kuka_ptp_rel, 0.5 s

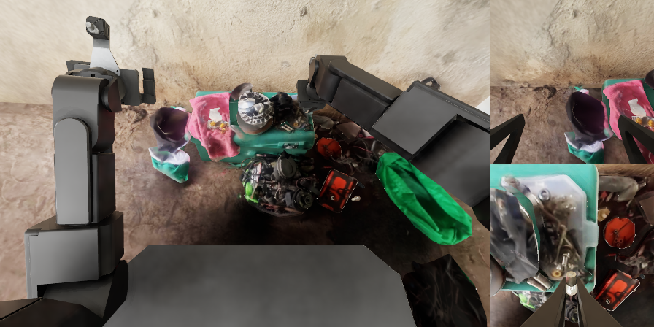R joints -52 18 61 -59 -58 -35 69, 691 -165 268, 21 2 -98, -4 -100 -2, 10. L joints 16 -12 2 109 3 -1 -64, 616 285 440, 86 12 -49, 5 -99 -16, 99. Torso joints 327. Base. Camera 216 25 760, 50 0 -87, 0 -100 0

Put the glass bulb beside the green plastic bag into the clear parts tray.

R: PTP_REL {A1 -1.77, A2 -0.84, A3 1.99, A4 2.36, A5 -2.59, A6 0.50, A7 -1.32}
R: GRIP(4.4)
